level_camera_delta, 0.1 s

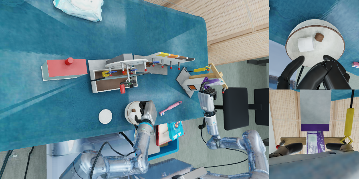R 897 600 74, 62 16 77, -78 1 62, 47, tips -10 92 121, -25 129 143, -25 80 84, -39 82 69, -57 80 61. L 503 716 -62, 23 93 -29, 79 0 61, 34, tips 27 92 117, 56 119 141, 46 80 85, 53 84 62, 67 80 48. Camera 797, 55 83 6, 83 -55 0

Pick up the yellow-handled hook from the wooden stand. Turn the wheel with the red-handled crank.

R494479495501499501506t500501499 L500483502500500500506t500500500i500499500
